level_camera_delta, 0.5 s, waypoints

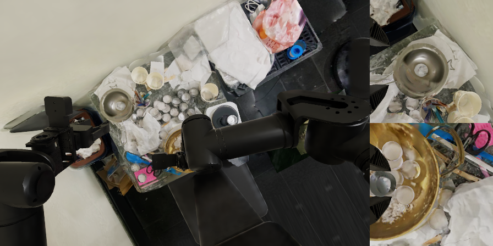R -4 712 -104, -12 99 -1, -11 0 99, 37. L -313 604 0, 2 95 31, 100 1 -7, 59. Camera 762, -1 100 0, 100 1 0

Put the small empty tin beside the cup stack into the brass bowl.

R499502500501500500515 L500500500500500500501
